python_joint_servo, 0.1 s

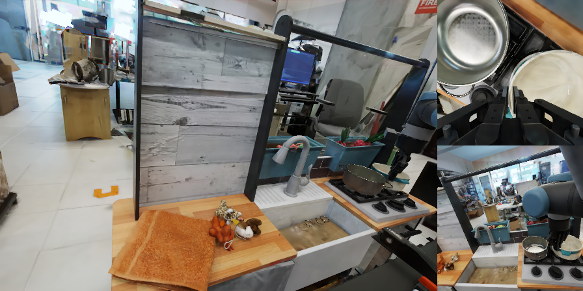R joints -223 -33 72 -130 -88 -75, 657 -412 211, 3 2 -100, 54 -84 0, 7. Camera 268 480 504, 84 -39 -37, -36 -92 15
arm.servo_j([-3.885, -0.575, 1.260, -2.266, -1.542, -1.317])
arm.gripper.move(0.007)

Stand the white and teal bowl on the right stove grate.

arm.servo_j([-3.883, -0.576, 1.257, -2.270, -1.543, -1.314])
arm.gripper.move(0.000)
